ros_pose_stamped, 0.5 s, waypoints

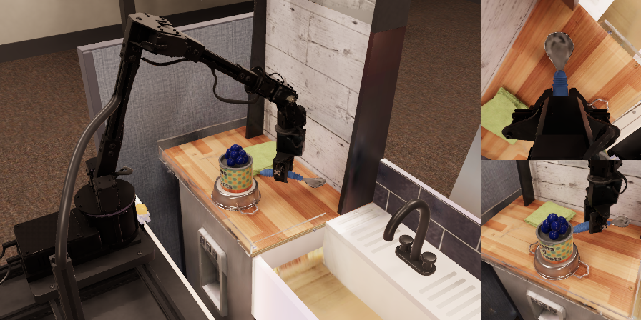R 338 -29 57, 1 0 -100, -77 -64 -1, 22. Camera -156 -729 630, 42 73 -54, 87 -50 0
pose: {position: {x: 0.3382, y: -0.0292, z: 0.0571}, orientation: {x: -0.906, y: 0.422, z: -0.005, w: 0.005}}
gripper: {position: 0.0222}

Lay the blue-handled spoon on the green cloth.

pose: {position: {x: 0.3582, y: 0.0872, z: 0.0985}, orientation: {x: -0.876, y: 0.482, z: 0.004, w: -0.003}}
gripper: {position: 0.0000}
